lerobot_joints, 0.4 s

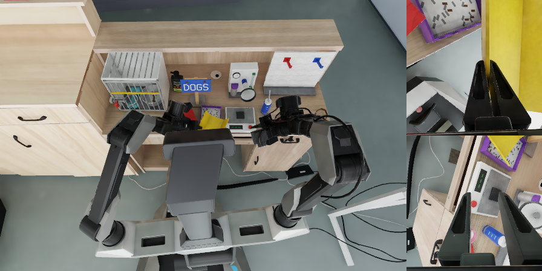R joints 3 87 -44 14 30 -104, 282 -240 235, 36 52 -78, 81 23 53, 26. L joints -35 141 -83 -13 -23 -21, 393 -35 105, 23 -70 -68, -42 -70 58, 3. Camera -109 -16 997, 46 -3 -89, -10 -100 -2
{"right_j1.pos": 2.7, "right_j2.pos": 86.7, "right_j3.pos": -44.0, "right_j4.pos": 13.7, "right_j5.pos": 29.5, "right_j6.pos": -104.3, "right_grip.pos": 25, "left_j1.pos": -34.9, "left_j2.pos": 140.8, "left_j3.pos": -82.6, "left_j4.pos": -12.8, "left_j5.pos": -22.7, "left_j6.pos": -21.0, "left_grip.pos": 3}

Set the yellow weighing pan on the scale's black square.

{"right_j1.pos": 3.2, "right_j2.pos": 100.0, "right_j3.pos": -49.9, "right_j4.pos": 15.8, "right_j5.pos": 34.1, "right_j6.pos": -119.9, "right_grip.pos": 24, "left_j1.pos": -36.5, "left_j2.pos": 150.6, "left_j3.pos": -108.3, "left_j4.pos": 7.6, "left_j5.pos": -30.3, "left_j6.pos": -10.1, "left_grip.pos": 0}
